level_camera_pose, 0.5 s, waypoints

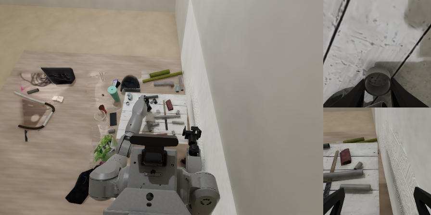R 235 1235 460, 5 36 93, 100 2 -7, 89. L -121 1419 706, 10 99 6, 45 1 -89, 32. Camera 1440, 1 89 46, 100 -1 0
R559809365505536593600502493089 L470855426510599506545501411032

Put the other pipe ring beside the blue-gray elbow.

L470845426510599505545500411000
